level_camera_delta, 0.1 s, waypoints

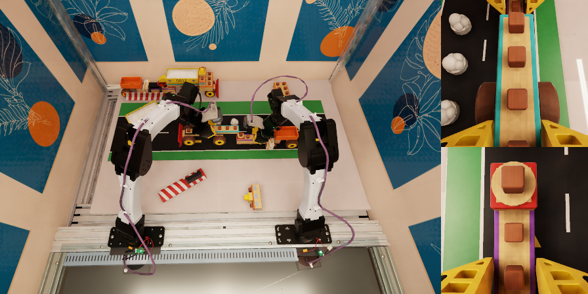R 147 891 568, -51 86 -3, -2 2 100, 31. L -30 830 564, 68 73 1, 2 -1 -100, 31. Camera 943, 0 87 50, 100 0 0

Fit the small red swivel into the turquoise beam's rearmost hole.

R500500500500500500469 L505501501500500499469
